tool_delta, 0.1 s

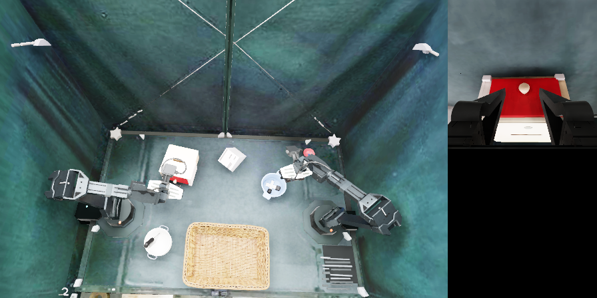R 327 1227 431, -16 99 -3, -97 -16 -20, 31. L -204 1247 403, 15 86 49, -96 1 28, 42. Camera 1317, 2 90 43, 100 -2 0

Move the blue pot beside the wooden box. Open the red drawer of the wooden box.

R500500500500500500499 L492500494496497496499
